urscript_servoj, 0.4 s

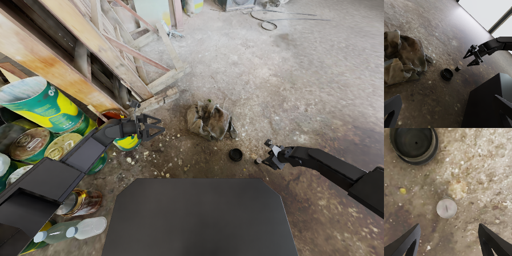R joints -11 48 45 -63 -30 28 24, 428 -376 106, 24 24 -94, 71 -70 1, 64. L joints 13 -36 -27 73 74 -53 -37, 499 158 323, 25 -93 -26, -75 -35 56, 99. Torso joints 315. Base. Camera 217 26 785, 50 0 -86, 0 -100 0
servoj([-0.1926, 0.8342, 0.7848, -1.1055, -0.5218, 0.4967, 0.4115]) # right
rq_move(92) # right
servoj([0.2336, -0.6230, -0.4778, 1.2766, 1.2984, -0.9256, -0.6430]) # left
rq_move(2) # left
set_torso([0.315])
set_base([0.000, 0.000, 0.0000])

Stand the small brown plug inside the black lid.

servoj([-0.2278, 0.7445, 0.8180, -0.9312, -0.4557, 0.5094, 0.3083]) # right
rq_move(88) # right
rq_move(0) # left
set_base([0.000, 0.000, 0.0001])
